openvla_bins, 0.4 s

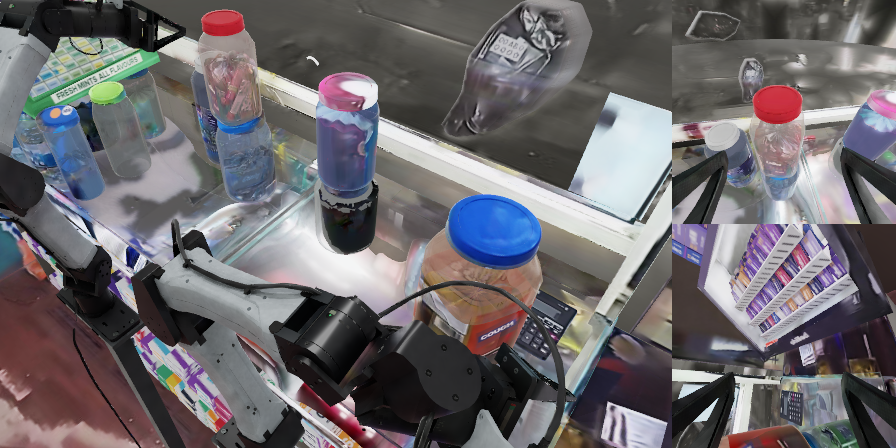R 205 208 494, 92 29 25, -35 92 21, 90. L -321 -376 925, 71 -23 67, 68 48 -55, 98. Camera 852, 0 -72 -69

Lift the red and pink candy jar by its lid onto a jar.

128 128 128 128 128 128 233 128 128 129 128 128 128 254
